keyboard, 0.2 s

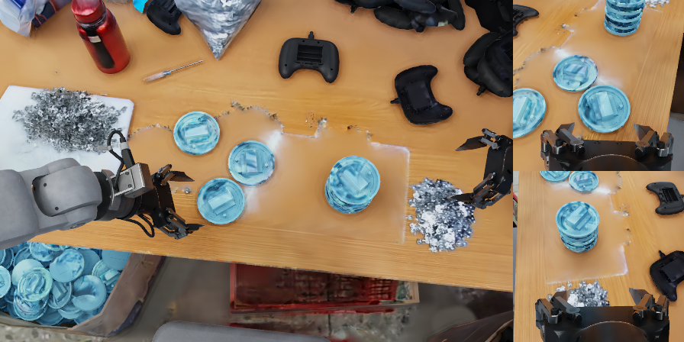R 339 1016 324, -45 88 14, 24 -3 97, 87. L -109 1108 296, 56 81 17, 27 1 -96, 87. Camera 1142, 0 95 31, 100 0 0

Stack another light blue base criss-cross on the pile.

L> d10 f12 w3 k1
